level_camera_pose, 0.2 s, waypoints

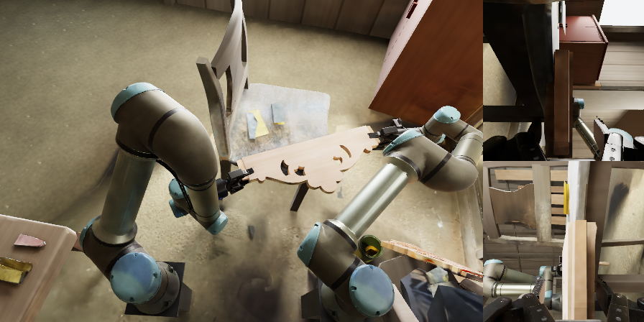R 550 977 687, -99 0 -11, 0 100 0, 62. L 53 975 517, 89 -1 45, -1 -100 0, 62. Camera 994, 1 86 51, 100 -2 0
R638744422401500489500600500062 L513744379589499545499400500062

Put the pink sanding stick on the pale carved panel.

R640744418401500489500600500062 L505744378589500545499400501062
